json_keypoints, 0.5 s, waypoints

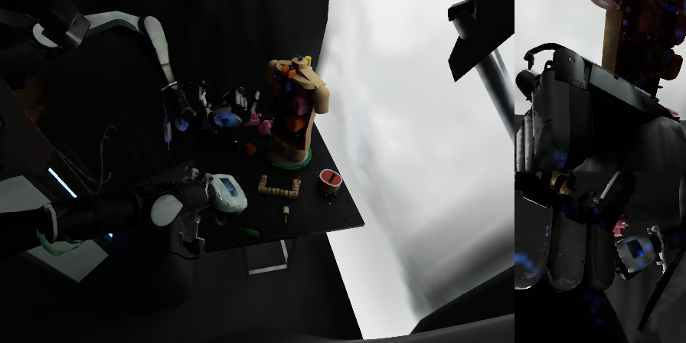R 298 -195 93, -39 75 -53, -92 -27 29, 35, tips 51 109 75, 54 49 79, 28 80 14, 41 79 -2, 54 79 -14. L 488 192 139, 84 53 -12, 54 -80 26, 53, tips 37 -114 76, 38 -35 79, 23 -73 15, 37 -72 0, 52 -72 -12. Camera 352 -564 630, 14 64 -76, 97 -23 -2
{"right": {"points": [345.1, -285.4, 156.8, 323.3, -187.4, 85.5, 273.1, -202.3, 101.3], "thumb": [51.0, 108.8, 74.8], "index": [53.8, 49.3, 79.5], "middle": [27.6, 80.0, 14.3], "ring": [40.7, 78.9, -1.8], "little": [54.1, 78.8, -14.1]}, "left": {"points": [387.0, 128.9, 153.9, 507.7, 162.7, 148.8, 468.3, 221.2, 129.5], "thumb": [37.4, -114.0, 75.9], "index": [38.0, -34.7, 78.9], "middle": [23.3, -72.7, 15.0], "ring": [37.4, -72.3, 0.4], "little": [52.5, -72.2, -12.1]}}

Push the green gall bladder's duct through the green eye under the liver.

{"right": {"points": [379.3, -280.5, 172.2, 359.4, -218.4, 68.2, 315.2, -245.3, 73.6], "index": [53.8, 50.0, 79.2]}, "left": {"points": [387.1, 129.0, 154.2, 508.8, 161.3, 149.7, 467.4, 222.8, 129.2], "thumb": [37.5, -113.2, 76.0], "index": [38.0, -34.8, 78.9]}}
